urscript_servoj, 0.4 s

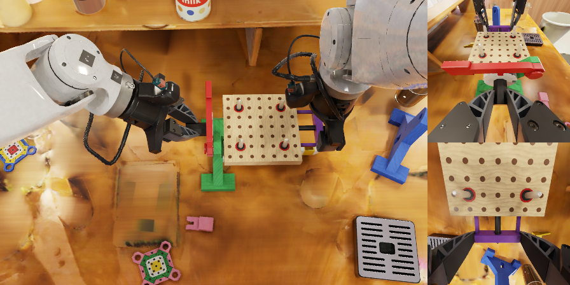R joints 47 -98 -90 -99 98 0 39, 417 -174 136, 1 -1 -100, 100 -1 1, 75. L joints -7 -40 28 -92 -59 8 -46, 423 64 129, -2 -70 -72, -100 2 1, 24. Camera 94 39 784, 42 -1 -91, -4 -100 0
servoj([0.8169, -1.7090, -1.5784, -1.7218, 1.7031, -0.0012, 0.6751]) # right
rq_move(42) # right
servoj([-0.1149, -0.6933, 0.4860, -1.6090, -1.0351, 0.1476, -0.8044]) # left
rq_move(187) # left

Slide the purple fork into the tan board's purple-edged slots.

servoj([0.8158, -1.7071, -1.5520, -1.7159, 1.7062, 0.0225, 0.6767]) # right
rq_move(157) # right
rq_move(255) # left
